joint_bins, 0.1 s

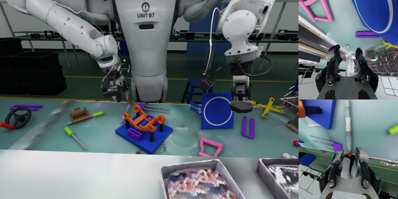R joints -155 49 132 -129 81 40 -5, 247 -106 62, 3 26 -97, -11 -96 -26, 34. L joints 139 50 -123 -101 57 -51 -25, 442 327 146, 16 23 -96, -84 55 -1, 44. Camera 844 18 394, -87 0 -49, 0 100 0

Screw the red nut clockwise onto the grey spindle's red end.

131 131 125 128 130 126 127 71 123 133 139 130 128 135 137 93
